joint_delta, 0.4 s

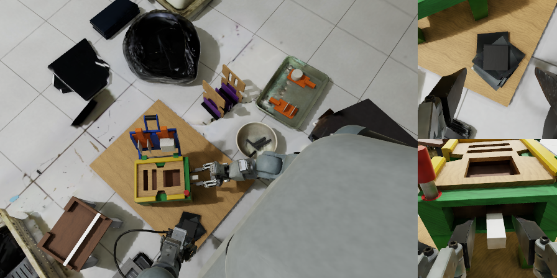R joints -91 65 11 89 4 18 -22, 301 -51 139, 64 68 -36, 73 -69 0, 41. L joints -14 -31 116 -131 -62 20 -29, 179 120 202, 17 -36 -92, -90 -43 0, 70. Camera 123 51 1200, 21 -23 -95, -75 -67 0

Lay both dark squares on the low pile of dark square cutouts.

R462471518527517516498501 L500500500500500500500501
